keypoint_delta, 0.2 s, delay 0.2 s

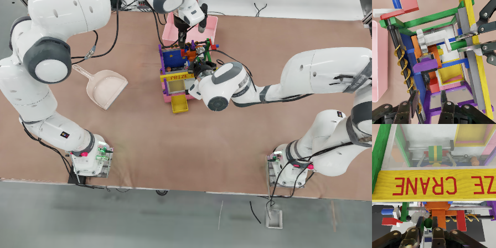R 63 790 582, -14 49 86, -99 1 -17, 13. L -13 746 649, -3 100 0, -8 0 -100, 34. Camera 1090, 1 95 32, 100 -1 0

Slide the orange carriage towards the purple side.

R500500500487500498513500502 L495532493521501496493500504
